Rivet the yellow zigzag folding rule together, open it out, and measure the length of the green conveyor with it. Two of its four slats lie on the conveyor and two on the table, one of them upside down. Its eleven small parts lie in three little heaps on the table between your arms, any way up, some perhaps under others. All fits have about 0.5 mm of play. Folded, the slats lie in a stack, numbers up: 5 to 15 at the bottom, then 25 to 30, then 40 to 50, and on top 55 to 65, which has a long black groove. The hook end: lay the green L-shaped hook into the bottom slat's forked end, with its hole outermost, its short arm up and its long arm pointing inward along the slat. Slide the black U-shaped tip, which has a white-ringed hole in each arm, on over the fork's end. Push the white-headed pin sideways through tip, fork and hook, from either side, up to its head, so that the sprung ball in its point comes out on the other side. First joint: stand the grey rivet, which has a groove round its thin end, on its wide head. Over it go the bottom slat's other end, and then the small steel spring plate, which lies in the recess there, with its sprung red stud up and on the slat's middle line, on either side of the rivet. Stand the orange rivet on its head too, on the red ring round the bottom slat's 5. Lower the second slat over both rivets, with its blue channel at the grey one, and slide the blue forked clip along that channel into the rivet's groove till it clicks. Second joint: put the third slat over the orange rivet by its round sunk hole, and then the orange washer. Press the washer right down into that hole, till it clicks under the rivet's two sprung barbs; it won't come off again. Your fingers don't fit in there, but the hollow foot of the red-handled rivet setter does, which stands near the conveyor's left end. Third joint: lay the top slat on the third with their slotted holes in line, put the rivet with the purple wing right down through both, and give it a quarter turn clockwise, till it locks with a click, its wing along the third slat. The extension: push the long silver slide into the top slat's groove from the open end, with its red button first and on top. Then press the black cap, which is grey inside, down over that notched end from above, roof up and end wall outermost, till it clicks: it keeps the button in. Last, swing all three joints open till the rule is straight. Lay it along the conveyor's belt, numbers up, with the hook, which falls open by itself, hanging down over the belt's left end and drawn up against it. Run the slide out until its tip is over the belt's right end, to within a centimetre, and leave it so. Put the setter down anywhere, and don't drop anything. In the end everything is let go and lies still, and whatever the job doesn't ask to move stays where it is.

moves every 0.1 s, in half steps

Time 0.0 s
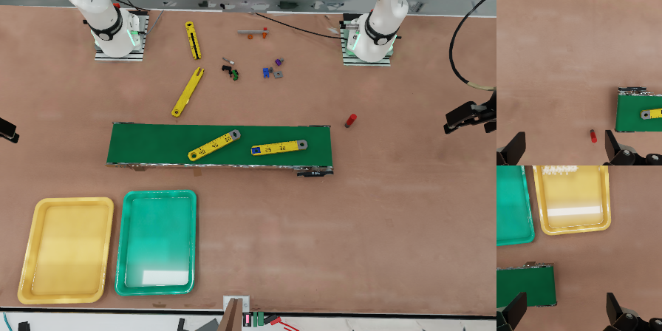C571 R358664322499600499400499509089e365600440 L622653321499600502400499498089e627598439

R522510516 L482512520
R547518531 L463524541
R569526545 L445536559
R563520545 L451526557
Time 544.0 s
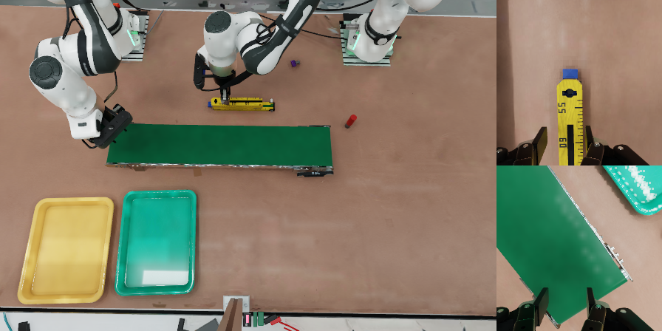C571 R398727353505600503437505422047e372597449 L483745398500600498501502600047e578617441

R591494574508538478500 L542430487
R589490572508536478500 L554432485502496500500
R587490570508536478500 L574446479504494500500
R583490567508534478500 L590462478504494500500
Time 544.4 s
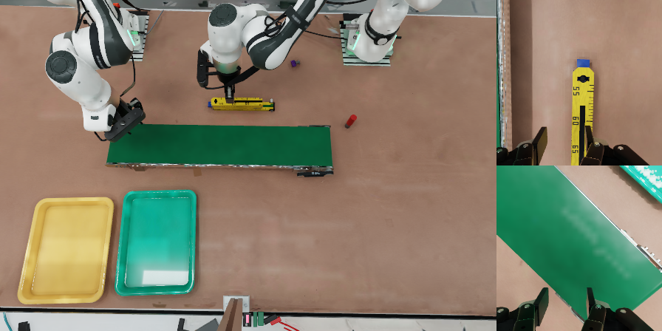C571 R409728361511599506425512435047e372596451 L488736393500600497497503600047e583613441

R583492567508536478500 L602476474504492500500
R565490555506528482500 L584486484504496500500
R563492553506528482500 L582488485504496502500
R567490555506530482500 L580488485504496504500
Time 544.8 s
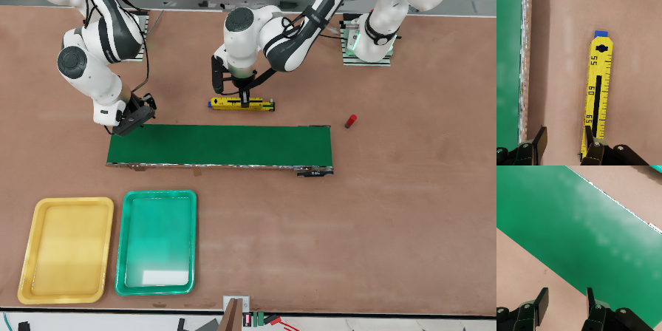C571 R419728367516598508417518447047e372596452 L500734387503600497492503600047e589608442

R575490559508532482500 L586488478504494506500
R563490553506526484500 L574488483504496506500
R565490555508528484500 L576486483504496508500
R567490555508530482500 L576486483504494508500
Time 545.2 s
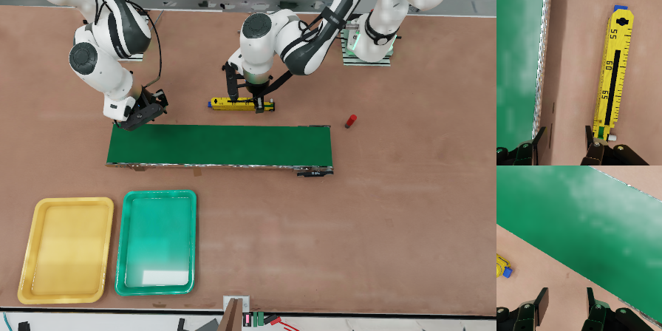C571 R428729373521597510412523459047e373596453 L512733382503600497488503599047e595605442

R573490559510532482500 L584486478504494508500
R559490551508526484500 L570488485504494508500
R559490553508528486500 L570486485504494508500
R563490553510530486500 L572486483504494508500
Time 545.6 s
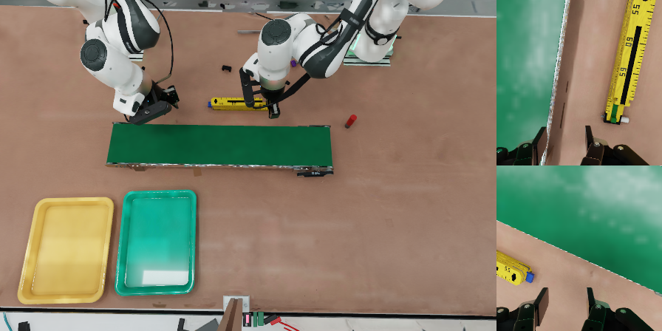C571 R437729379526596512409528471047e374596453 L523732376504600497484503599047e600603443

R569490557512534484500 L580486479504494508500
R557490549508528486500 L566488485504496510500
R557492549510528488500 L570486483504494510500
R559492549510530488500 L572486481504494510500
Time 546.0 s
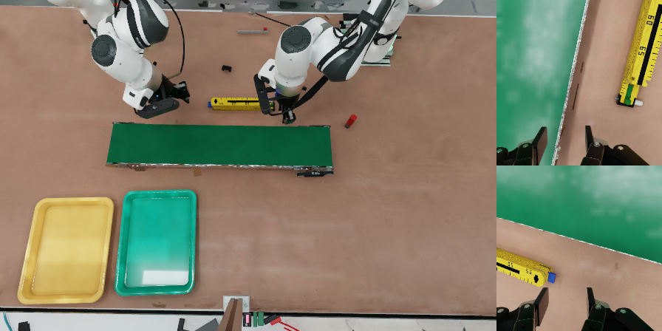C571 R446729385531594514407533485047e375596454 L534731371504600498479503598047e604601444

R567494553512532486500 L578486477502494510500
R555496545510526488500 L564486483502496510500
R553498545512526490500 L566486483502494510500
R555500545514530490500 L568486483502494508500
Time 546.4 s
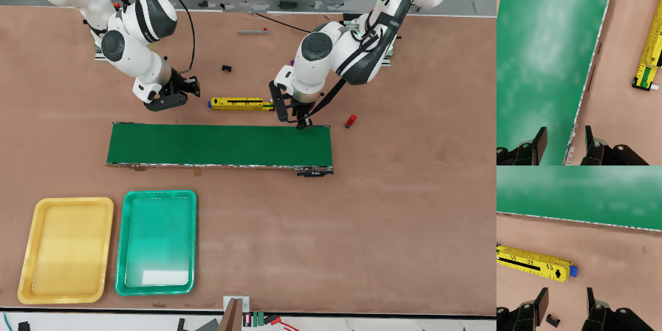C571 R455729392537591516407538499047e377596455 L545729365504600498475503597047e608599444

R563502545514532490500 L576486477502492508500
R551506537510528492500 L562488483502494508500
R553510537512526494500 L566486483502494510500
R555512539514528494500 L568486481502496510500
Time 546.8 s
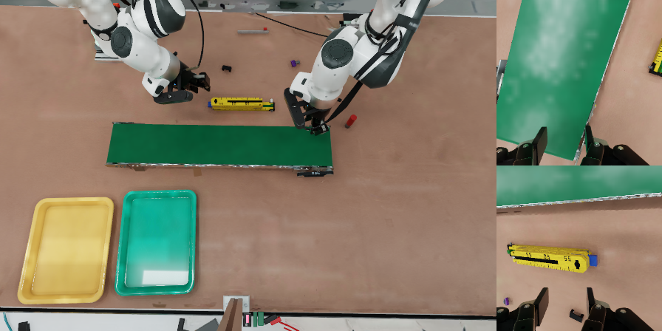C571 R464728398542589518409540513047e379596456 L556728360504600498470503596047e612598444

R563510541516532494500 L576486477502494510500
R553508531512526496500 L562486483502496510500
R557508531512526496500 L562486483502494510500
R563506529514528494500 L564486483502494510500
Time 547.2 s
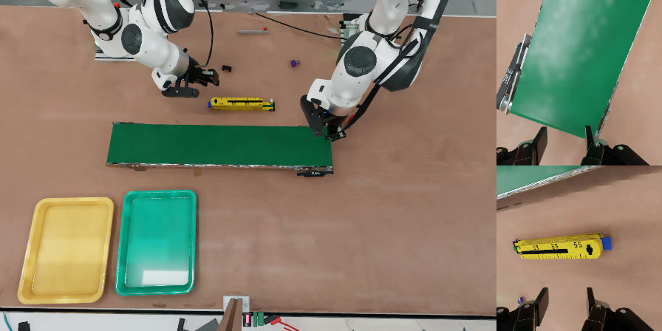C571 R472729405546587520412540526047e382596456 L567727354504600498467503594047e615598444

R573506533518532494500 L572486479502494508500
R560506523514526496500 L560488485502494508500
R566508527516528496500 L556488487502496508500
R573508531518532496500 L552486489502496508500
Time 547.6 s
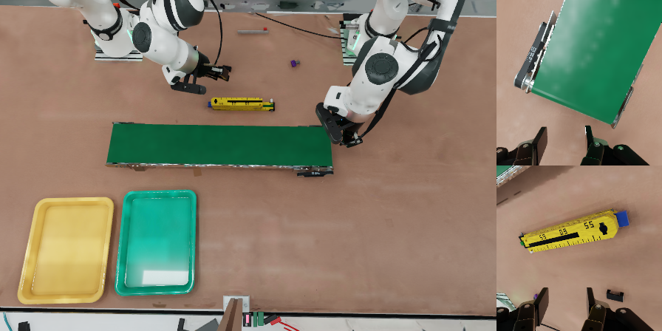C571 R481729411550584522417539540047e386597456 L578726349504600498462503593047e617597444

R577508533518532494500 L550486489502496508500
R583510537520534496500 L542486493502498508500
R585510538522534496500 L532488497504498508500
R581510535522532496500 L522488502504500508500
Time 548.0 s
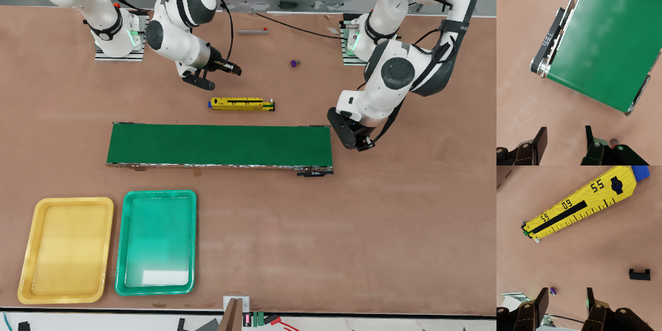C571 R493730419555579525425535556047e391599456 L585726346504600498460503591047e619597443

R583510535522532496500 L510490506504502508500
R585510534524534496500 L500490508502502508500
R581510533524534498500e542520485 L494490510502502510500
R583512535524534498500e544522485 L492490510502502510500
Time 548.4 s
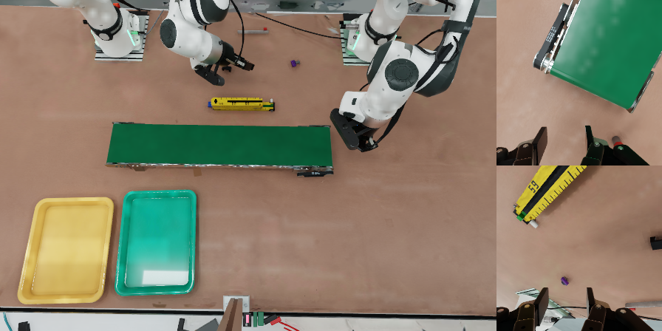C571 R505730427560575527434528569047e398601456 L587726345504600498459503591047e619597443

R583510535526534498500 L492490510502502510500
R579508529526532496500 L494490510502502508500
R580510527526532498500 L496490508502502506500
R583510529528532497500 L498494510
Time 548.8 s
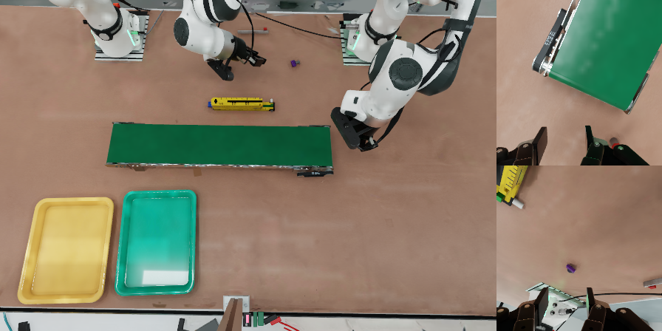C571 R516731434565570529444518581047e403604455 L586724346501600499460502591047e619597444

R581510529526530498500 L500498508
R577528531526528498500 L500502506
R575544531524528500500 L500502504
R564550523520524500500
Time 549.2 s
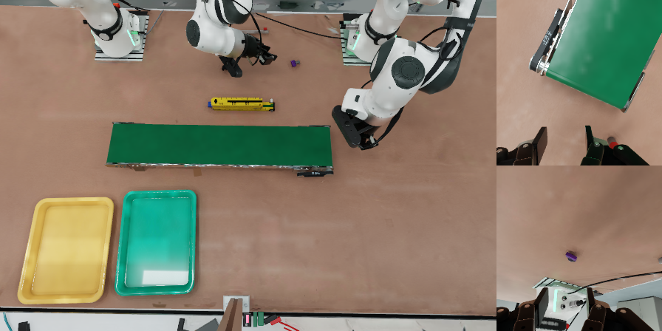C571 R527733441569565531453507588047e410608454 L586724347500600499460501592047e620597445

R554562515516520502500
R546564507510518502500
R540560501508514500500
R534552499504512500500
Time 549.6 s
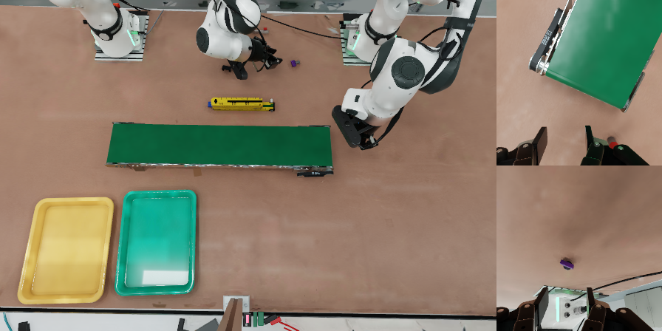C571 R533742444570564532458500591047e418615452 L586724347500600499460501592047e620597445

R526536496500510498500
R524526496498508498500
R522518498496506496500
R522514498496504498500
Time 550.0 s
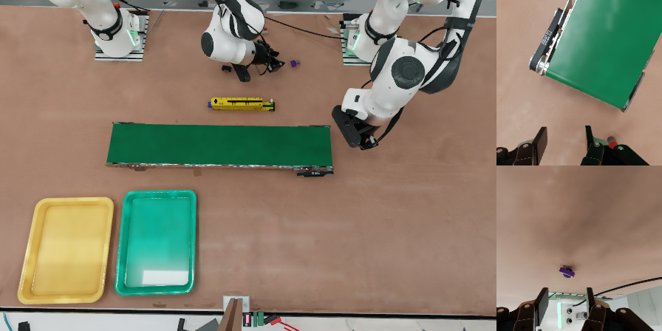C571 R536747445571563532460498592047e422618451 L586724347500600499460501592047e620597445

R520514498496504498500
R518516498496504498500
R518516496496506498500
R518516496496506498500
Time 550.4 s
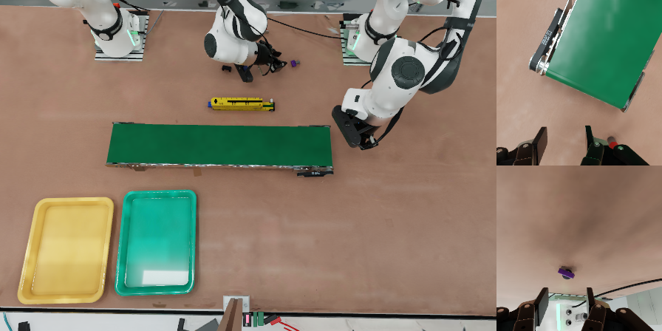C571 R538748446571563533460498591047e424620451 L586724347500600499460501592047e620597445

R514514496494506498500
R510510494494506498500
R506506492494506500500
R504504490494504500500
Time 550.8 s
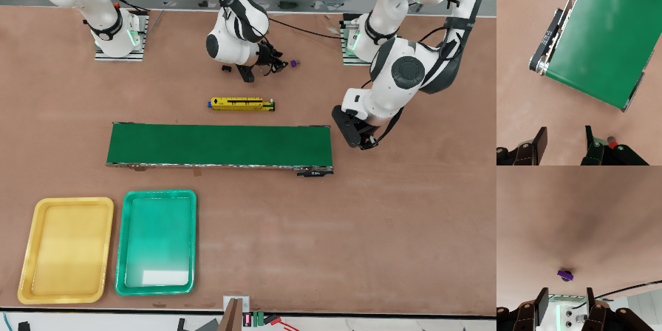C571 R539749447571563532460498592047e425621451 L586724347500600499460501592047e620597445

R504502490494504500500
R502502490494504500500
R502502492496504498500
R500502496
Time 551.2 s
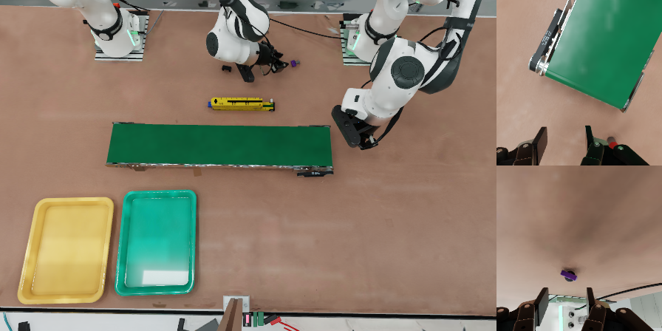C571 R540749446571563530461500592047e425621451 L586724347500600499460501592047e620597445

R500502496
R500502496
hold
hold
hold
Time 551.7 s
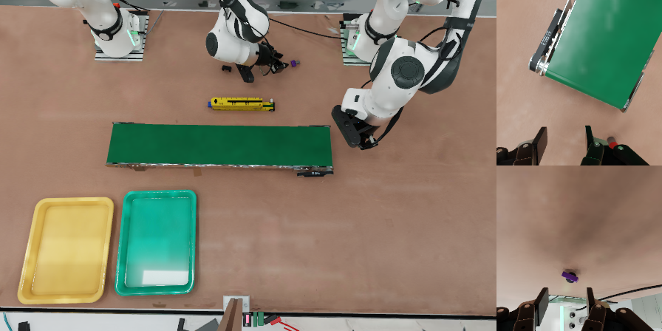C571 R540750445572563529462501592047e425622451 L586724347500600499460501592047e620597445

hold
hold
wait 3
R506506504
R514512508
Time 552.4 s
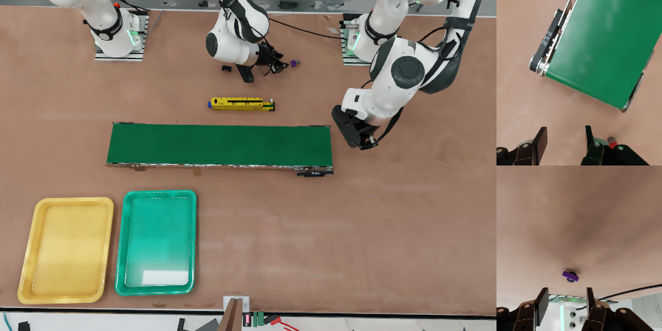C571 R540750445572563529462500592047e426622451 L586724347500600499460501592047e620597445

R520518510
R524524512
R526526510
R528526509
